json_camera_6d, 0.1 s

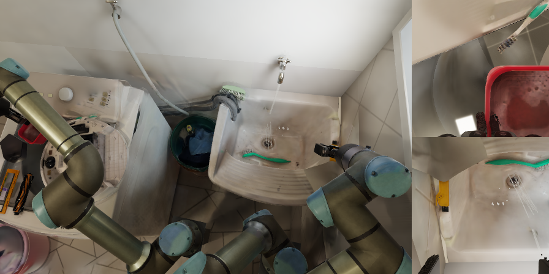R 410 37 778, 18 -14 97, -97 -16 16, 88. L -744 -62 1019, 14 37 92, 83 46 -32, 4. Camera 1391, -10 -35 -93
{"right": {"position": [0.410, 0.037, 0.778], "rotation": [-0.132, 0.977, 0.169, -0.975, -0.159, 0.157], "gripper": 0.088}, "left": {"position": [-0.744, -0.062, 1.019], "rotation": [0.542, -0.804, 0.246, 0.829, 0.463, -0.315], "gripper": 0.004}}

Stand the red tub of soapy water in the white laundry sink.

{"right": {"position": [0.410, 0.037, 0.778], "rotation": [-0.132, 0.977, 0.169, -0.975, -0.159, 0.157], "gripper": 0.088}, "left": {"position": [-0.719, -0.063, 0.977], "rotation": [0.697, -0.692, 0.188, 0.705, 0.616, -0.350], "gripper": 0.000}}
